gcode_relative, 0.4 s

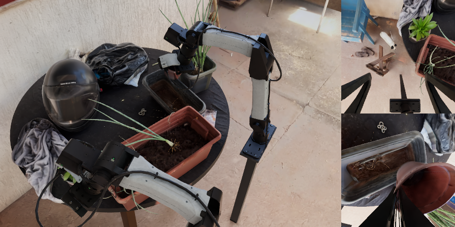R 394 -301 205, 34 -9 -93, 72 -61 33, 6. L 279 355 310, 47 1 -88, 0 -100 -1, 98. Camera -146 610 1090, 36 -57 -73, -85 -53 0

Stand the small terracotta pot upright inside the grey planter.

T1 G91 G1 X28.6 Y8.9 Z-30.7 A-0.4 B1.9 C1.4 S0.7
